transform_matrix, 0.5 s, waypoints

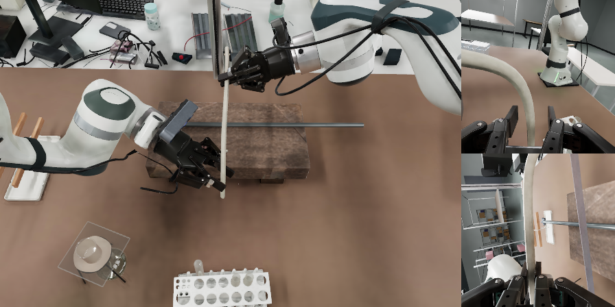R 596 -25 349, -4 92 -40, -9 -40 -91, 12. L 359 -28 272, -44 -84 -32, -89 39 23, 42. Camera -11 -29 932, 55 -2 -83, 1 -100 2
right matrix: 0.995 -0.091 -0.043 0.596 0.003 -0.397 0.918 -0.025 -0.101 -0.913 -0.395 0.349; gripper: 0.012
left matrix: 0.067 -0.894 -0.444 0.359 -0.383 0.388 -0.838 -0.028 0.921 0.226 -0.316 0.272; gripper: 0.042

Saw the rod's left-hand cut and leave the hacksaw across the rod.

right matrix: 0.995 -0.091 -0.043 0.596 0.003 -0.396 0.918 -0.025 -0.101 -0.914 -0.394 0.349; gripper: 0.000
left matrix: 0.069 -0.895 -0.440 0.359 -0.385 0.383 -0.840 -0.033 0.920 0.227 -0.318 0.271; gripper: 0.000
